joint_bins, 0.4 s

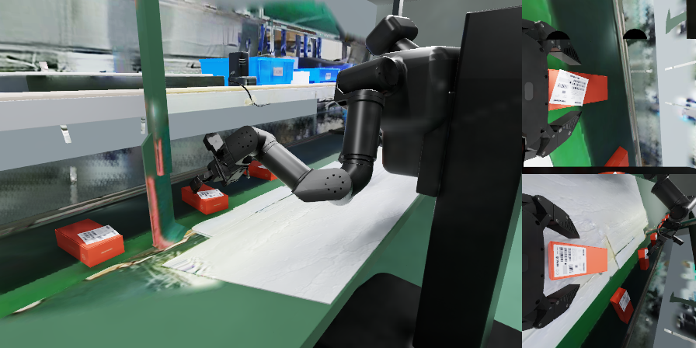R joints 36 -40 -6 -150 -7 44 50, 280 -117 68, 28 69 -67, 93 -38 0, 108. L joints 10 26 32 -123 13 67 -29, 460 454 56, 74 -4 -67, -5 -100 0, 108. Camera -468 1031 433, 71 -64 -29, -67 -74 0

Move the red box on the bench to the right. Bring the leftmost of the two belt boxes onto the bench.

126 127 131 130 128 125 129 255 128 128 128 128 128 128 128 255
